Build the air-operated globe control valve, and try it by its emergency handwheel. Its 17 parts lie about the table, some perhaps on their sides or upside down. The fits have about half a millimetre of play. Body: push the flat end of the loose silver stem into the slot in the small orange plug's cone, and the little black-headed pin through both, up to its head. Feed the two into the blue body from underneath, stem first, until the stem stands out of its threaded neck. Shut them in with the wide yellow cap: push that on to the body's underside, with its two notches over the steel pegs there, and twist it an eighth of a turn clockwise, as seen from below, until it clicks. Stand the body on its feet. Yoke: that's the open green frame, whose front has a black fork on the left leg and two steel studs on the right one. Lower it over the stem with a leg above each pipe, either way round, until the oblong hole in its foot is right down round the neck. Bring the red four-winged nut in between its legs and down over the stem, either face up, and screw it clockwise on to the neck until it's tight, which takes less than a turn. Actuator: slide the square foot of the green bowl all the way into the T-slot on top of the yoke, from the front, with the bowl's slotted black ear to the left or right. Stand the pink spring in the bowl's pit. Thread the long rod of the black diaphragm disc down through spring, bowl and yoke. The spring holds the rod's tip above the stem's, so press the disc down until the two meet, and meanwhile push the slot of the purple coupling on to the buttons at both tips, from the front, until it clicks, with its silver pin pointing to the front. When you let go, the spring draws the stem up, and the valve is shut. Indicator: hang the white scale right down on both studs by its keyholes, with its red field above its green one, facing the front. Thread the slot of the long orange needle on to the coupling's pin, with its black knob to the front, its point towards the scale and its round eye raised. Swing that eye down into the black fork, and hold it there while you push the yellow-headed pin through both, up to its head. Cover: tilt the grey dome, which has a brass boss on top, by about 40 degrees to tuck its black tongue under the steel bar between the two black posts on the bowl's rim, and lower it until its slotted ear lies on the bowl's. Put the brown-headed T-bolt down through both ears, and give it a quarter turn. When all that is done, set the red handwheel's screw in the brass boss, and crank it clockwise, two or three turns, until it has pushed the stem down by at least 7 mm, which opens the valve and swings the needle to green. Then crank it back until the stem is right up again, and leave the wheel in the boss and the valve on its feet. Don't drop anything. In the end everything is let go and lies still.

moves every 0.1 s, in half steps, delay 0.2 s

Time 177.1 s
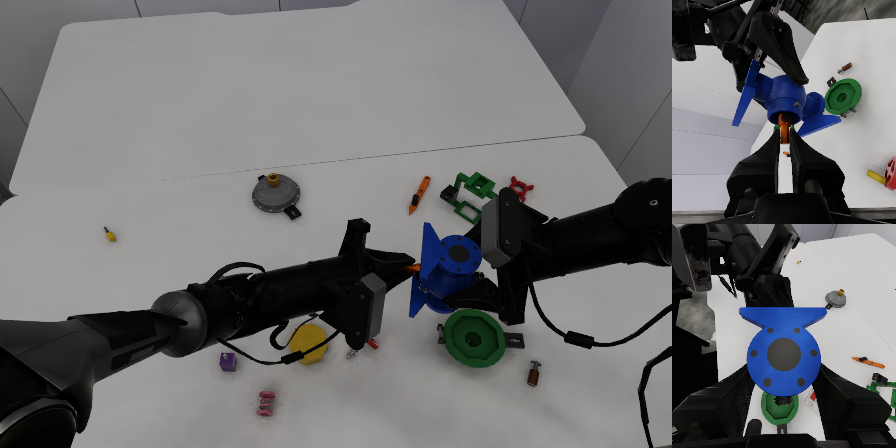C553 R534625326431570516518495598060 L523625331588528539493588453009

R504502500 L483500504
R506504501 L481502504
R506504501 L477504506
R506504501 L473504509
